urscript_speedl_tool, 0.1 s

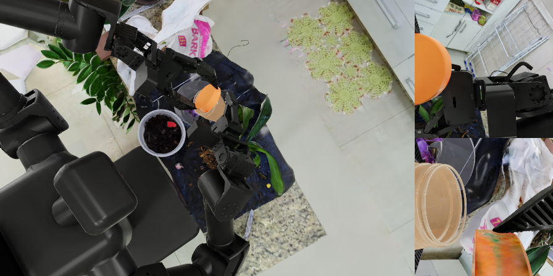R 11 1035 272, -25 57 78, 61 -54 58, 78. L 4 902 240, 74 55 -38, -66 55 -50, 74. Camera 1198, 0 99 15, 100 0 0

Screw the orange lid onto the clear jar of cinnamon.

speedl(in_tool([0.000, 0.000, 0.000, 0.00, 0.00, 0.00]), a=5) # right
rq_move(106) # right
speedl(in_tool([-0.176, 0.131, 0.036, 0.14, -0.94, 0.09]), a=5) # left
rq_move(107) # left
